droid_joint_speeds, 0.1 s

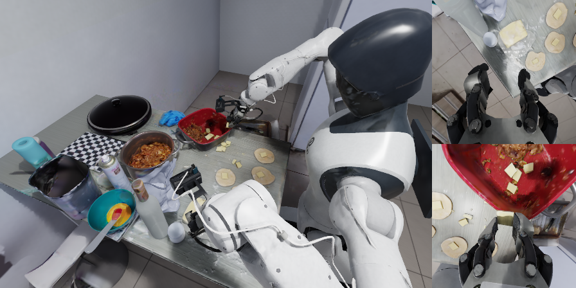R joints 66 -67 -56 -106 56 27 38, 477 -151 404, 43 5 -90, 30 -95 9, 28. L joints 68 6 -105 -105 -22 -14 -86, 383 384 528, 42 -27 -87, -55 -84 -1, 51. Camera 265 591 1045, 25 -65 -71, -93 -36 0

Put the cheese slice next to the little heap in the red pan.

[-0.26, -0.01, -0.14, 0.54, -0.36, -0.53, 0.22, 1.00, 0.00, 0.00, 0.00, 0.00, 0.00, 0.00, 0.00, 0.58]
